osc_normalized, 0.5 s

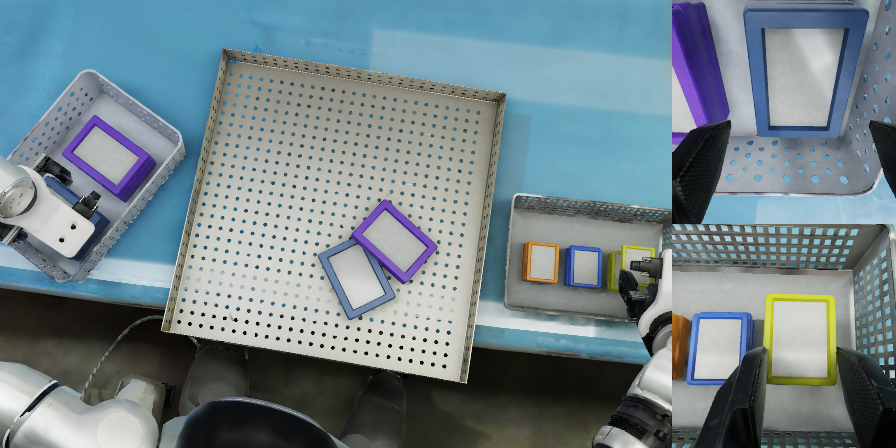R 337 -383 65, 63 11 -77, 17 -99 0, 38. L 227 372 81, 5 13 -99, -93 38 0, 78. Camera 135 -35 966, 19 5 -98, 25 -97 0

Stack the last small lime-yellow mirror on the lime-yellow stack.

[-0.002, -0.007, -0.138, 0.041, 0.018, -0.011, 0.49, 0.000, 0.000, 0.000, 0.000, 0.000, 0.000, -0.84]
